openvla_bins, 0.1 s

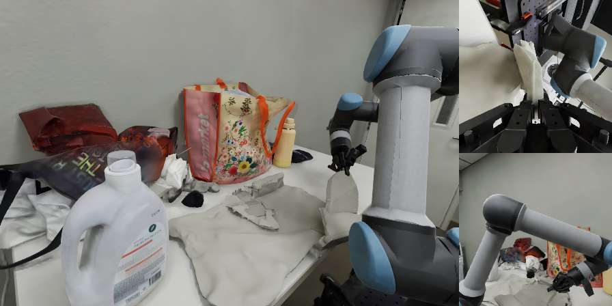R 393 71 782, -25 68 -69, 43 -56 -71, 4. Camera 446, 8 -94 -32

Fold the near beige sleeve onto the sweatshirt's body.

126 129 131 124 130 124 1
